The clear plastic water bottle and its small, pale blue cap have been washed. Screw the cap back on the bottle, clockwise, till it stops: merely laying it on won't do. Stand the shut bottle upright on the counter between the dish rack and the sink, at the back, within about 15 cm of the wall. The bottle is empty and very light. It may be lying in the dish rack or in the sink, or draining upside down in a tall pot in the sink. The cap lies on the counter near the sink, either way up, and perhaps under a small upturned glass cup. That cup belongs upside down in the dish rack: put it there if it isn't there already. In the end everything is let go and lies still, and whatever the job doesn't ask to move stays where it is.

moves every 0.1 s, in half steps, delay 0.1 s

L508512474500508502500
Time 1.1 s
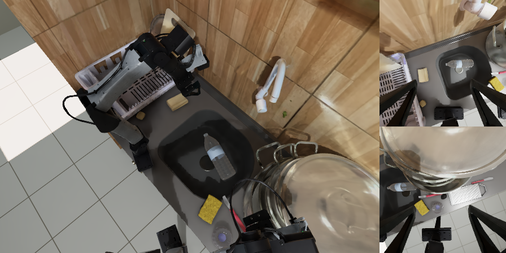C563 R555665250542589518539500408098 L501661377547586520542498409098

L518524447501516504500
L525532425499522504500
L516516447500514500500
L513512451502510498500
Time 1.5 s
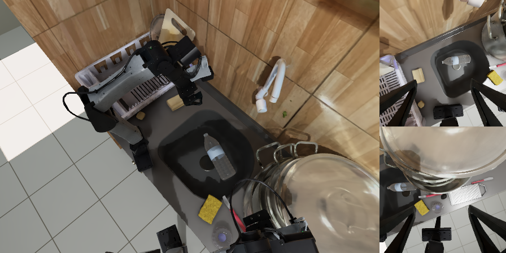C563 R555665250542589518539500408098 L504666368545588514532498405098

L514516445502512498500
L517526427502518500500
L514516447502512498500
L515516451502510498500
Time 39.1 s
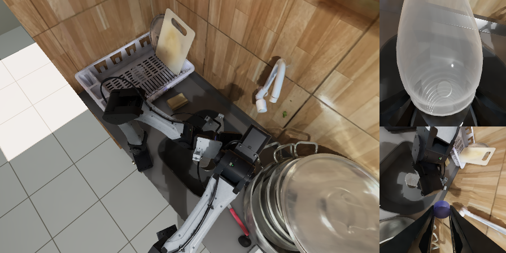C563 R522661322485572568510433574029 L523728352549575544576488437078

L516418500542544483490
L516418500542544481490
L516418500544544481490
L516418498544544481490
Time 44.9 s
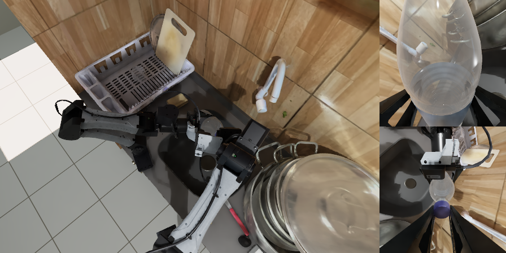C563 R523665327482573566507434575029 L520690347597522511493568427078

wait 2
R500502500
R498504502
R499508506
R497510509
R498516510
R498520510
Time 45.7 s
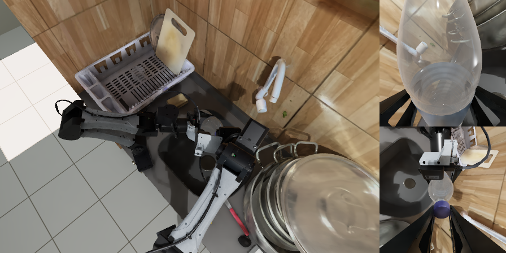C563 R522665328482573566506433574029 L520690347597522511493568427078

R499520508
R497518509
R499514506
R498512502
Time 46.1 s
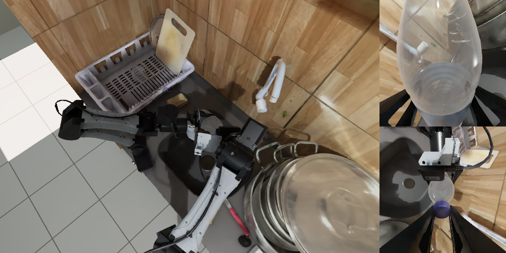C563 R522666329482573566506433574029 L520689348597521512494568427078

R500512500
R500512500
R500512500
R500510500
R498506500 L502496498
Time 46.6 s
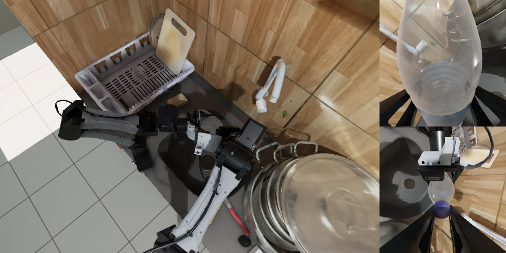C563 R522667329482573566507434574029 L520690348597523512493568427078

R498504498 L502494498
L502494498
L502494498
L501494496
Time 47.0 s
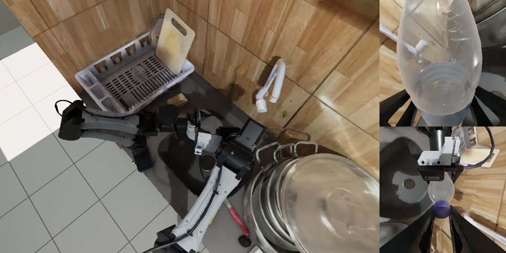C563 R522667329482573566507434574029 L520690348596523513493568427078

L501494496
L501492496
L501492496
L501494496
L501492496
L502494498
L502494498
L502494498
L502494498
L502496498
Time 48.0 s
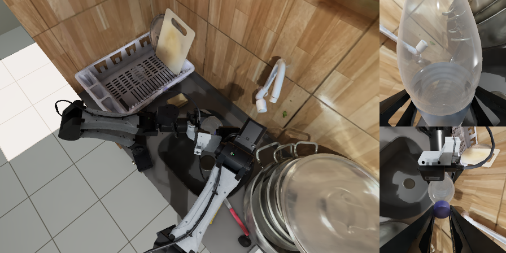C563 R522667329483573566507434574029 L520690348597523512493568427078

L502496498
L502496498
R500502500493526523490 L502496498
R500502500487550549490 L502496498
R500502500482572570490 L502496498
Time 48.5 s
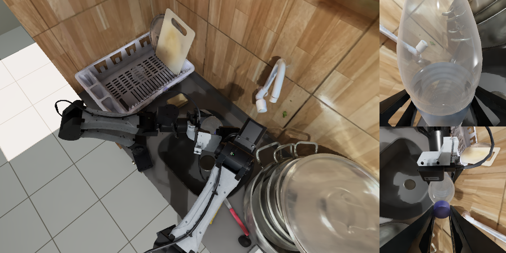C563 R522667329483573566513435575029 L520690348597523512493568427078

R500500500482584580490 L500496498
R500500500481590584490 L500496498
R500500500481592586490 L500498502
R502498502479592588490
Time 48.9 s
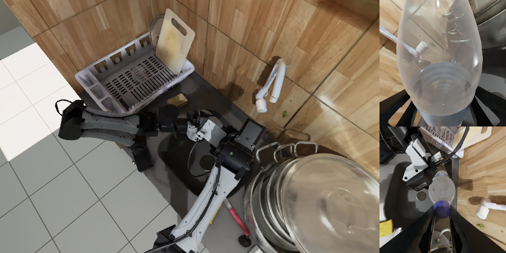C563 R522668329482573566561455565029 L520690347597522511493568427078

R504498501479594588490 L499500504
R504496501479594588490 L499500504
R504496501480596590490 L499500504
R504494501482596590490 L499500504
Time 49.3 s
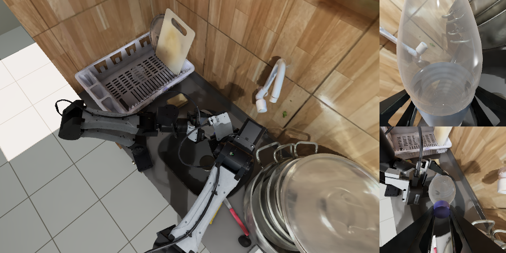C563 R523668329483572567594493532029 L520690347597522511493568427078

R504494501482596590490 L499500504
R506494501481596588490 L499500504
R506494501481596588490 L499500504
R506494499482596590490 L499500504
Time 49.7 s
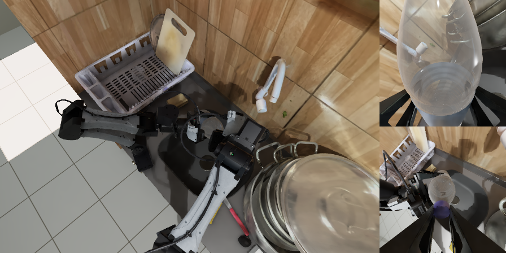C563 R523668328484572567593533487029 L520690347597522511493568427078

R506492499482596590490 L499500504
R500500500500500500490 L499500506
R500500500500500500490 L501492508
R504498501503494493490 L501492508503496495490
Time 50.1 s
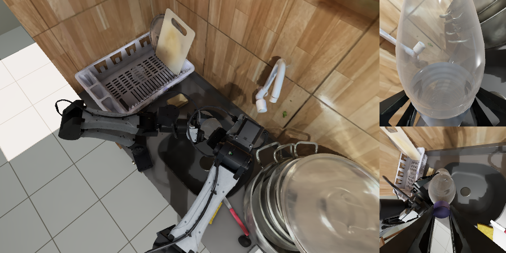C563 R522669328483574566578551463029 L520691346597523510491567427077

R504500499 L501494506
L501496506
L501496504
hold
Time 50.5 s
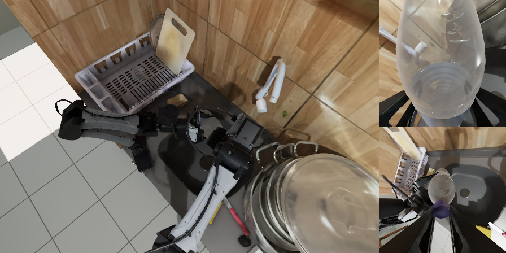C563 R522669328484573566579550464029 L520690347597522511492568427077

R503498493499504504490
R504494489497508507490
R504490487496512511490
R506486485496516515490
R506486485496514513490
R504490487496514511490
